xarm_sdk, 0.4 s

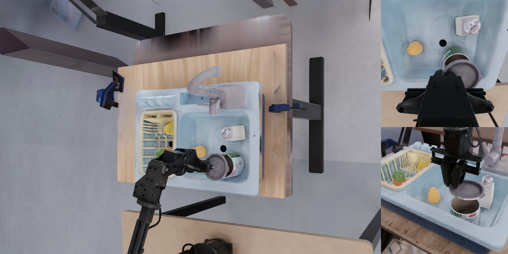R 262 -61 129, -8 -1 -100, -4 -100 1, 6. Camera 326 -515 820, 4 58 -82, -3 -82 -58
arm.set_servo_cartesian([262.1, -60.9, 129.2, 179.3, 4.5, -2.4])
arm.set_gripper_position(104)

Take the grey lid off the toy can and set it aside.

arm.set_servo_cartesian([241.5, -86.1, 129.0, 179.3, 3.0, -2.5])
arm.set_gripper_position(0)
